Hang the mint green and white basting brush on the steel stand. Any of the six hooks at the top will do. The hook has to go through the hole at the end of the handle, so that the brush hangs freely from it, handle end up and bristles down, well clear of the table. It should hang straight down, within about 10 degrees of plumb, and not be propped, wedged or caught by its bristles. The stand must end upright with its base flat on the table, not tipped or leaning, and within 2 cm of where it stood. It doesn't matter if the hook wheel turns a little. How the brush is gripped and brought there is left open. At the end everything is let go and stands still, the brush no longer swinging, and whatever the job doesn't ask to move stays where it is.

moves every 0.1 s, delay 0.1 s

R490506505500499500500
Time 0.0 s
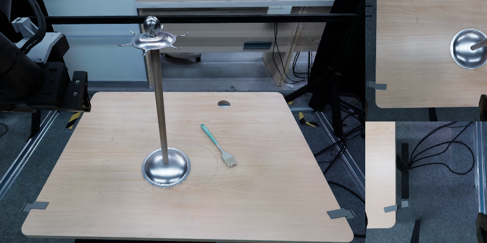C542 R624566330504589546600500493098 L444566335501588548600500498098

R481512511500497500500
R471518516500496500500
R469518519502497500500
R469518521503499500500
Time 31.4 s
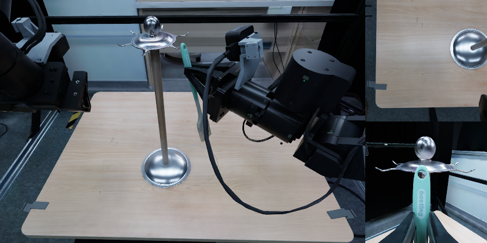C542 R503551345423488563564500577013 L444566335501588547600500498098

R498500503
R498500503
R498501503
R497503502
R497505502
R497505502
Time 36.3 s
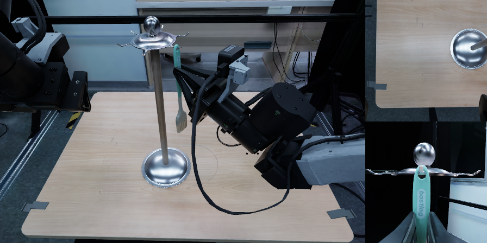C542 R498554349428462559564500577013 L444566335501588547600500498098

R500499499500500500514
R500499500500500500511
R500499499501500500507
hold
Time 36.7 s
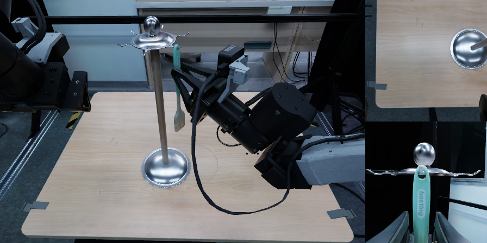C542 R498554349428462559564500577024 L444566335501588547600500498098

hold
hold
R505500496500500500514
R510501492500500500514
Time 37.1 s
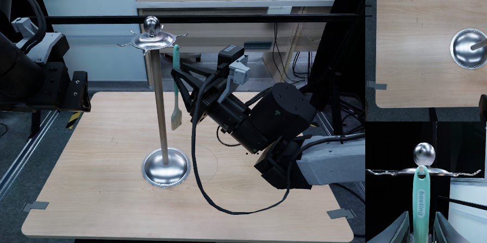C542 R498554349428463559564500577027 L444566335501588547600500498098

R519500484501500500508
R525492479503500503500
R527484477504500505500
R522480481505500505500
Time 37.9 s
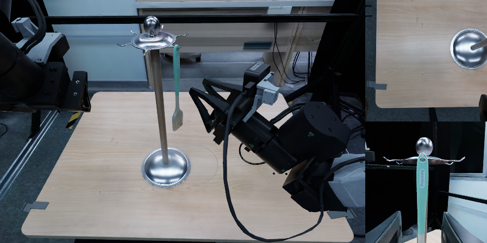C542 R508559341427466560564500577037 L444566335501588547600500498098

R511487490503500503500
R511487490503500503500
R510488490503500503500
R510489490503500503500
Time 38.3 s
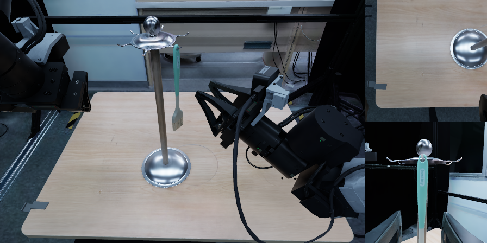C542 R510559339427466560564500577037 L444566335501588547600500498098

R507489492503500503500
R505488494503500503500
R503488495503500503500
R503488495503500503500
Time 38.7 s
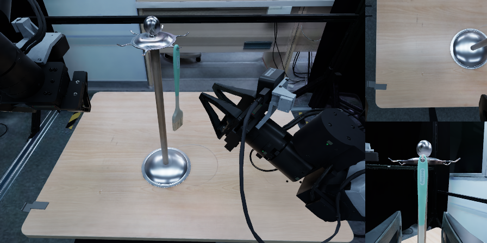C542 R512559338428466560564500577037 L444566335501588547600500498098

R503488495503500503500
R503488495503499503500
R503490496502499502500
R502493498
R500498499
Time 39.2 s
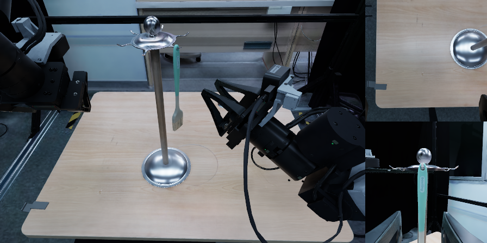C542 R512556337428463559564500577037 L444566335501588547600500498098

hold
R499502500
R499502500
R499502500
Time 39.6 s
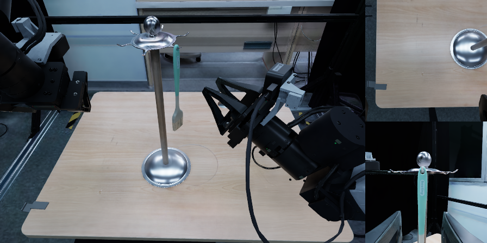C542 R513555337429462559564500577037 L444566335501588547600500498098

R499502500
R499502500
R499502500
R499502501
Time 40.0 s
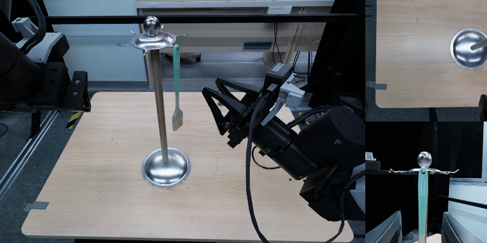C542 R513555337428462558563500577037 L444566335501588547600500498098

R499502501
R499502501
R499502501
hold
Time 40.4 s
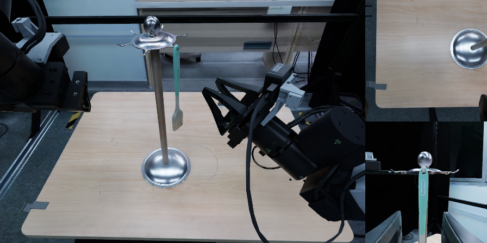C542 R513555337428462558563500577037 L444566335501588547600500498098

hold
hold
hold
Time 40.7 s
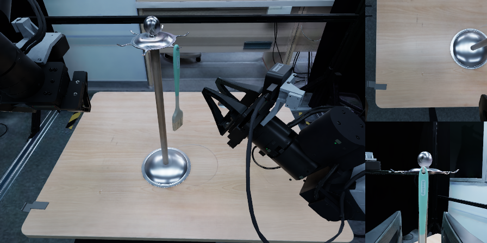C542 R513555337428462558563500577037 L444566335501588547600500498098

hold
hold
hold
hold
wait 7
done
